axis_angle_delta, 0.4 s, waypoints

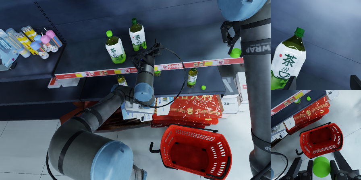R 499 -98 277, -1 0 -100, -18 -98 0, 31. L 620 265 148, 96 27 0, 24 -88 41, 87. Camera 71 0 674, 42 35 -83, 38 -91 -19

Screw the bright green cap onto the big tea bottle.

right position: 0.0 0.0 0.0; rotation: 0.34 0.68 -0.65 0.1; gripper: 0.0
left position: 2.6 8.4 -2.4; rotation: 0.82 0.50 0.29 26.2; gripper: 8.8
